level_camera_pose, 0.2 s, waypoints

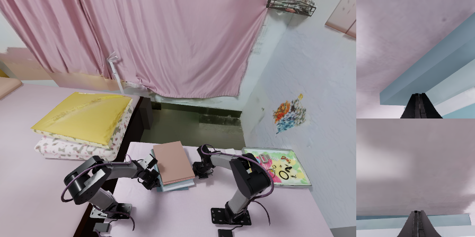R 125 897 320, -44 89 -12, 23 -1 -97, 0. L -87 898 264, 51 85 -15, 58 -21 78, 0. Camera 924, 2 74 67, 100 -3 0
R531724330456589488523499403000 L478724316551585485558479578000

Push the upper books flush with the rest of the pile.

R526723328453588489523500403000 L480723318553584488558475578000
